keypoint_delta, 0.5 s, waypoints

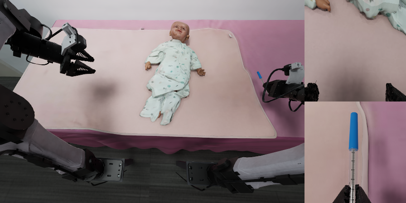R 513 478 291, -4 73 69, 100 6 -1, 7. L -236 358 313, 67 72 18, 28 -1 -96, 59. Camera 561, -1 91 41, 100 1 0

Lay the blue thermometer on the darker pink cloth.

R587550488566497503552494491 L500502500502500496500500505
